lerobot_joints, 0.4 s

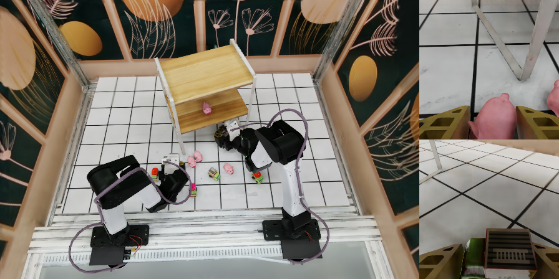R joints 24 127 39 72 -16 -6, 420 -78 24, 75 61 -27, 63 -77 1, 49. L joints -55 105 17 50 -46 -29, 273 119 18, 90 -4 -43, -4 -100 1, 36. Camera -178 -9 967, 51 -2 -86, -3 -100 0
{"right_j1.pos": 24.1, "right_j2.pos": 127.0, "right_j3.pos": 39.5, "right_j4.pos": 71.9, "right_j5.pos": -15.5, "right_j6.pos": -5.6, "right_grip.pos": 53, "left_j1.pos": -55.2, "left_j2.pos": 104.8, "left_j3.pos": 17.2, "left_j4.pos": 49.6, "left_j5.pos": -46.1, "left_j6.pos": -29.4, "left_grip.pos": 38}

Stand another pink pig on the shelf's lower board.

{"right_j1.pos": 24.7, "right_j2.pos": 127.6, "right_j3.pos": 40.1, "right_j4.pos": 70.5, "right_j5.pos": -14.5, "right_j6.pos": -5.1, "right_grip.pos": 46, "left_j1.pos": -55.3, "left_j2.pos": 105.3, "left_j3.pos": 16.9, "left_j4.pos": 50.8, "left_j5.pos": -45.7, "left_j6.pos": -29.2, "left_grip.pos": 18}
